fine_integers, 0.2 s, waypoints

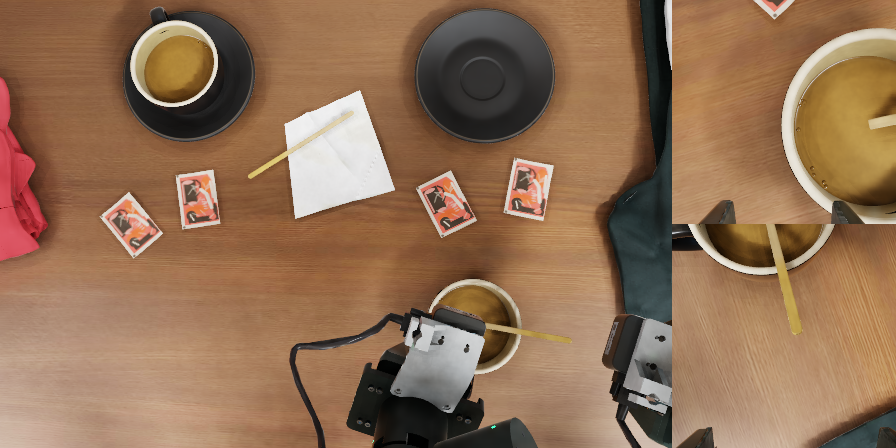R 196 -197 159, 10 39 -92, 94 -33 -3, 56. L 200 -12 117, 52 -14 -84, -29 -96 -1, 33. Camera 265 32 718, 10 7 -99, 1 -100 -6
19593,-19736,15873,-23233,-16348,-4573,5593,20038,-1205,11650,29199,-4343,8493,3345

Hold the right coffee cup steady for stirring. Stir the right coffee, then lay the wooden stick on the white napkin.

19967,-17930,14273,-21914,-17260,-4925,5652,22050,-1976,10850,29232,-3851,8932,3408
